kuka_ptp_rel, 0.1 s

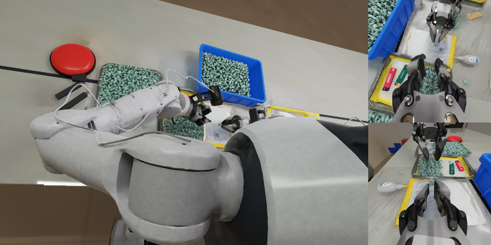R joints -42 -45 4 -65 -76 -39 -53, 343 -87 55, 0 99 -15, 100 0 3, 11. L joints 51 -49 -25 -99 50 -26 -22, 348 0 89, 15 -80 -58, -98 -21 3, 22. Camera -63 317 802, 45 -27 -85, -2 -96 29

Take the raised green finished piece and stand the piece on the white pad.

R: PTP_REL {A1 0.24, A2 -0.22, A3 -0.41, A4 0.51, A5 -0.42, A6 0.17, A7 -0.44}
R: GRIP(8.9)
L: PTP_REL {A1 2.79, A2 2.87, A3 -1.12, A4 -3.27, A5 -1.00, A6 5.47, A7 -0.15}
L: GRIP(22.4)
